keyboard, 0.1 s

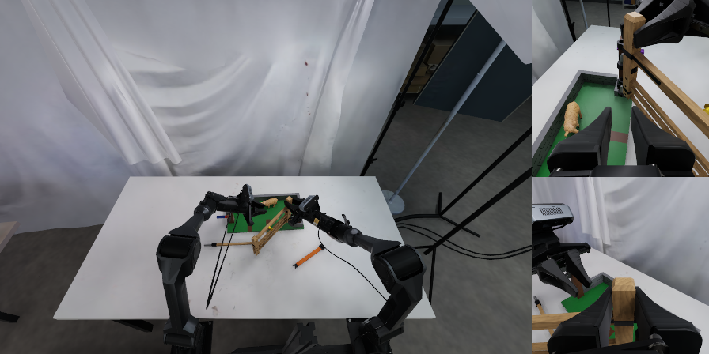R 92 748 529, -71 17 68, 69 -1 72, 22. L -20 790 524, 85 49 19, 22 1 -98, 22. Camera 967, 0 75 66, 100 1 0

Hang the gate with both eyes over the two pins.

R> f1 i1 j1 x22 L> x1
